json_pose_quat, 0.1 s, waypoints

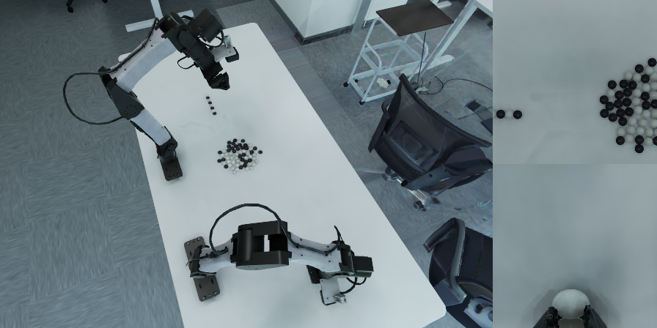R 358 -390 13, 0 1 -100, -99 17 0, 15. L 274 282 316, 46 2 -89, 1 -100 -2, 94. Camera 88 -423 994, 18 46 -87, 93 -37 0
{"right": {"position": [0.358, -0.390, 0.013], "rotation": [0.001, -0.646, 0.764, 0.003], "gripper": 0.015}, "left": {"position": [0.274, 0.282, 0.316], "rotation": [0.010, -0.972, -0.001, -0.235], "gripper": 0.094}}

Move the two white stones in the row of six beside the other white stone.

{"right": {"position": [0.369, -0.391, 0.058], "rotation": [0.024, -0.645, 0.762, -0.049], "gripper": 0.011}, "left": {"rotation": [0.010, -0.972, -0.002, -0.235]}}
